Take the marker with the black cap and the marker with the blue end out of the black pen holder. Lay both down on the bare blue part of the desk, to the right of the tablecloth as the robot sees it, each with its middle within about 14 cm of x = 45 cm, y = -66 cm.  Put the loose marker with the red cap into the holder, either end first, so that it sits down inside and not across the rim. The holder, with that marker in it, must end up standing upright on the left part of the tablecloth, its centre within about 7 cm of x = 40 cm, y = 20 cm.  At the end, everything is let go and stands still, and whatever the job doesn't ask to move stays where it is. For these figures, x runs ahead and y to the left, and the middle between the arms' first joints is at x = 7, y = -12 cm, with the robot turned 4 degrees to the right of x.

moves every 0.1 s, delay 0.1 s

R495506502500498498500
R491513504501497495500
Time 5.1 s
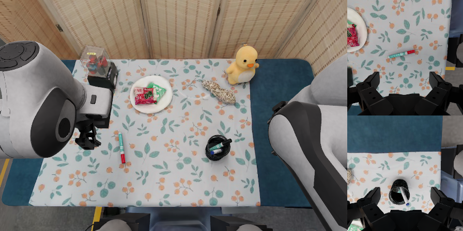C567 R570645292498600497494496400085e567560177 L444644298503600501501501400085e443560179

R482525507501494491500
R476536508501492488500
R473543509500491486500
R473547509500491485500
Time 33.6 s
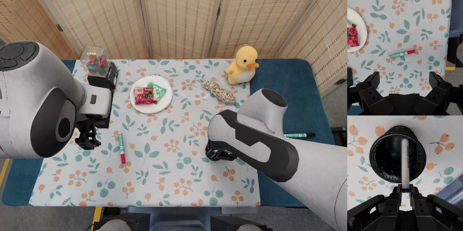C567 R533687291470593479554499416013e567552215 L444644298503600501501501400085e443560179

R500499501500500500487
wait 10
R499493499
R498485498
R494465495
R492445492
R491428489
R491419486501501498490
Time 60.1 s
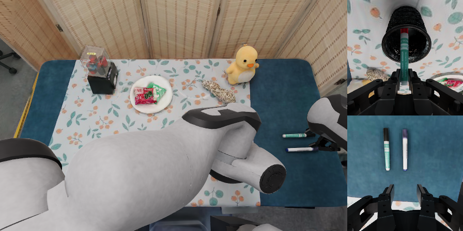C567 R618673301501600499504499400040e566552214 L540684307487583555403501476014e463558239

L497512496
L497513496
L497514496
L497511497
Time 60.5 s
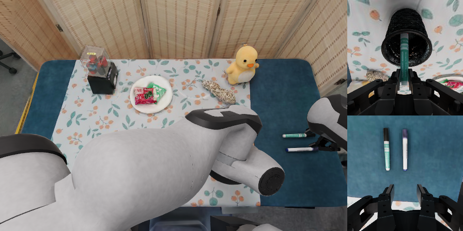C567 R618673301501600499504499400040e566552214 L541686306487582555403501476014e464559241

L497508497
L497505498
L497503499
L497503500
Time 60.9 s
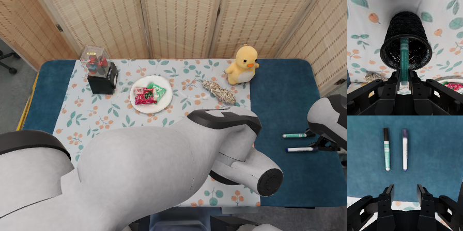C567 R618673301501600499504499400040e566552214 L541688306487583555403501476014e464559242

L497503500
L497502499
L498502499
L498502499
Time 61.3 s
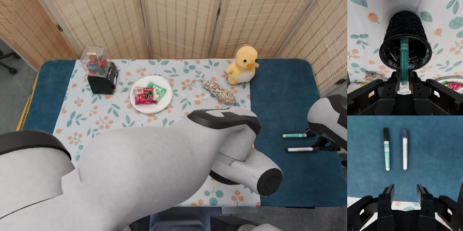C567 R618673301501600499504499400040e566552214 L540689306487583555403500476014e464559242

L498502499
L498502499
L498502499
L498502499
L498502499
L499501498
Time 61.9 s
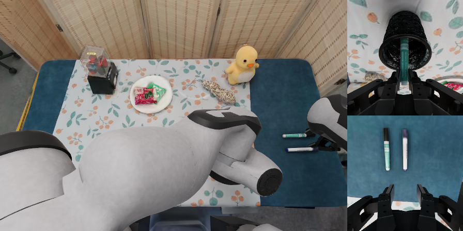C567 R618673301501600499504499400040e566552214 L540689306486583555403500476014e464559242

L499501498
hold
hold
L498501499
L498501499
L498501499
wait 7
L500499500500500499522
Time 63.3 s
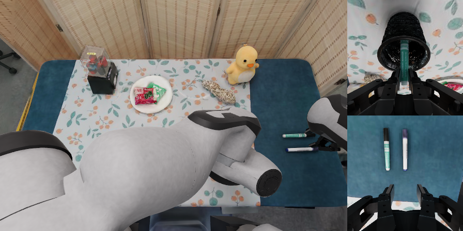C567 R618673301501600499504499400040e566552214 L540689305486583555403500476014e465559242

L500499500500500499522
L500499500500500499522
L500499500500500499514
hold
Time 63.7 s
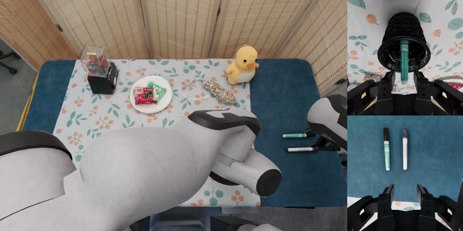C567 R618673301501600499504499400040e566552214 L540689305486583554403500476034e465559242

hold
hold
L499498501
L499498501
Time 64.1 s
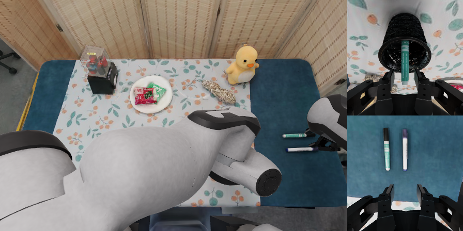C567 R618673301501600499504499400040e566552214 L540690305487583554403501475036e464559242

L499498501
L499498501
L499498501
hold
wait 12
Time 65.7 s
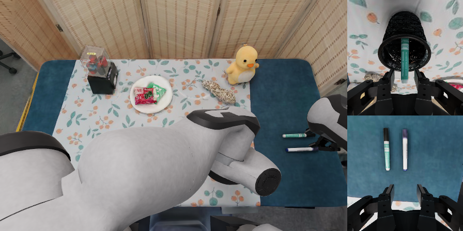C567 R618673301501600499504499400040e566552214 L540689306487583555403501475036e464559242

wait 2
L502499497497500500500
L503498496495500499500
L506495492487500498500
L508492488480500497500
L512490490476500495500
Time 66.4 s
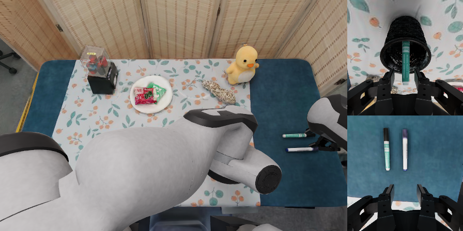C567 R618673301501600499504499400040e566552214 L541689304488585552403501476036e464559242

L516490494475500494500
L521494498474499494500
L525499499472499493500
L528508499472499494500
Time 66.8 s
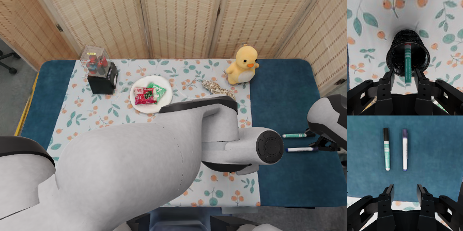C567 R618673301501600499504499400040e566552214 L543685302493596528403500476036e461558241

L530517498472500494500
L527527496477500495500
L524532495481500496500
L520532494485499497500
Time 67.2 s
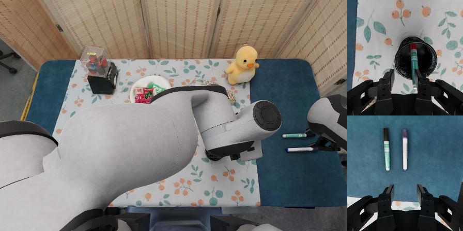C567 R618673301501600499504499400040e566552214 L547686303498599512403501476036e460560247

L516527494488500498500
L514522497490500499500
L512516499493500499500
L511515500494500499500
